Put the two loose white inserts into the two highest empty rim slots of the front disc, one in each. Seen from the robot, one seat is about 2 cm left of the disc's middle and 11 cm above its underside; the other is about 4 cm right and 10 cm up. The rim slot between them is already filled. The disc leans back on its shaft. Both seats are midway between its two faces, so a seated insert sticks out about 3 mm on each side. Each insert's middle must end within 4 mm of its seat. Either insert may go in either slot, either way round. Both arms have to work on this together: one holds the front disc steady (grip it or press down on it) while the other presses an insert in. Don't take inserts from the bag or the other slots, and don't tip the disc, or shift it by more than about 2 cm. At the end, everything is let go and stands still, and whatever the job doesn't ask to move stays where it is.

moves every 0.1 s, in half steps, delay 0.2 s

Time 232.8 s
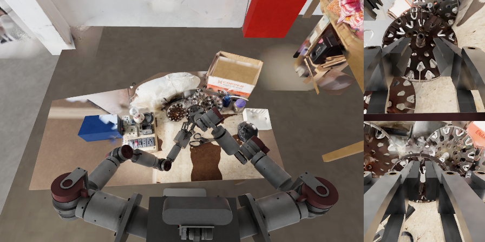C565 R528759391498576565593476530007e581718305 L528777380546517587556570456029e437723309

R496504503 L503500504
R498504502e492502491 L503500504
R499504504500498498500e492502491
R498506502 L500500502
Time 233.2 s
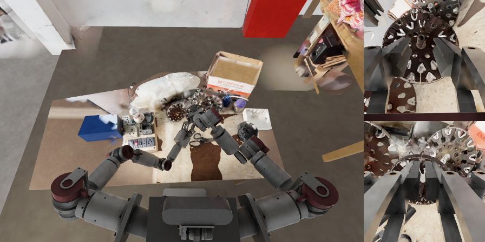C565 R528759392499575566592474531007e580718304 L529777381547516587556571457029e437723309

R498504502 L500500502
R500504502 L501500504
R500504502 L503498504
R501504504 Le495508495
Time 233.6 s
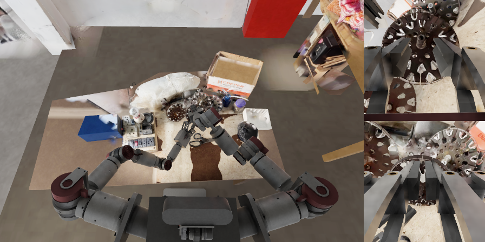C565 R527760392499575566591474532007e579718304 L529777381547516587556571457029e437723309

R501504504 Le493508495
R501504504 L500504500
R501504504
R498504502 L500500502
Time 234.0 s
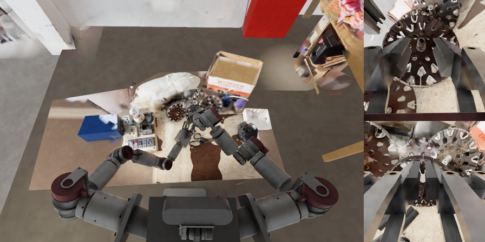C565 R527761393499575566591474532007e579718304 L530777382547516587556571457029e437724308

R498504502 L501500504
R501504504
hold
hold
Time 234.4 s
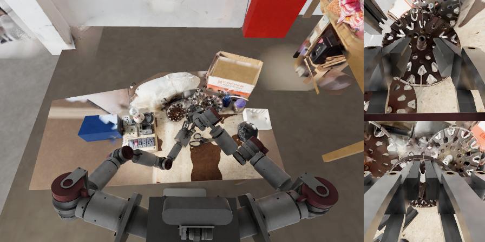C565 R527762393499575566591474532007e579718304 L529777382546516587556571457029e437724308

hold
hold
R498500502500502502514 L503500506
R499500504 L506500509
R499500504500502502500 L506502509
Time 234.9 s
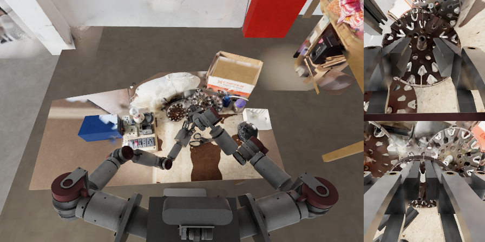C565 R527762394499575566591474532008e579718304 L529777382546516587556571457029e437724308

R499502504499502504492 L506502509500500502500
R499502504499502504491 L506500509
R501500504500502502493 L505500505
R498500502 L503500506
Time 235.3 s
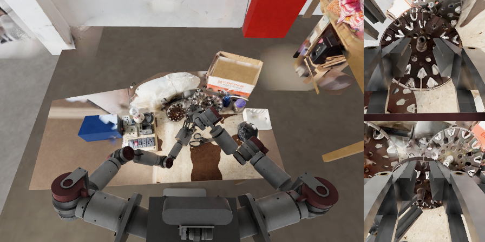C565 R527762395498575566592476531011e579717304 L531777385546516587556571457029e439723307

R498500502500502502500 L503500506
R498500502 L503500506
R499502504499500504500 L503500506
R499502504 L503500504
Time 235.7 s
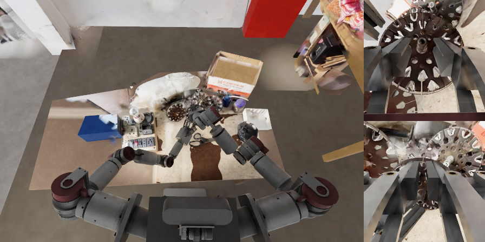C565 R527763395498575566592477530009e579717304 L531777386546516587555571457029e439723307

L503500504
R500502502500502502500 L505500503
L503500504
R500500502 L503500504
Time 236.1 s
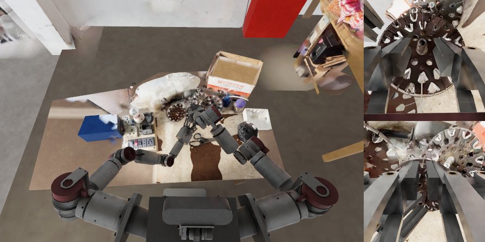C565 R527763396497575566593478530009e580717304 L532777387546516587555571457029e440723307

R499500504498502502500 L503502506
R499500504 L503500504500500500495
R499500504501502504500 L500500500500500500495
R499502504501504504500 L500500500500500500491
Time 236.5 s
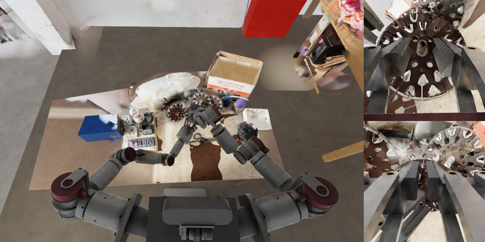C565 R527763396496576565593479529009e580717305 L532777388546516587555571457028e441723306

R499504506499504504500 L500500502500500500491
R499502504 L500500502500500500491
L500500500500500500491
L500500500500500500493
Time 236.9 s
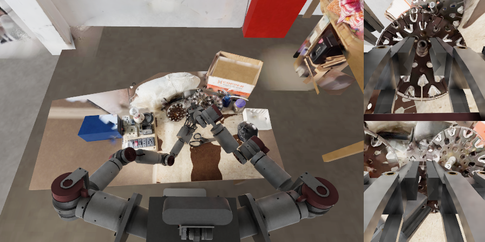C565 R526763397496576565594482528009e580717305 L532778388546516587555571457018e441723306

L500500500500500500494
L500500500500500500495
R502492491500498500518 L500500500500500500518
R505484483500498500518 L500500500500500500518
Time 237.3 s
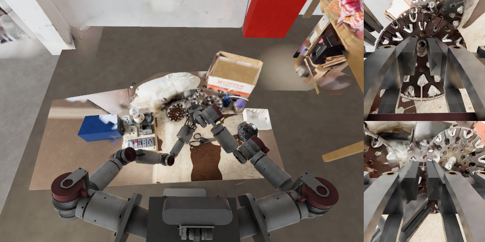C565 R526763397496576565594482527009e580717305 L532778387546517587555571457013e441723306

R506484478500498502513 L500500500500500500514
R506484478
R505492485
R512496489500494502500
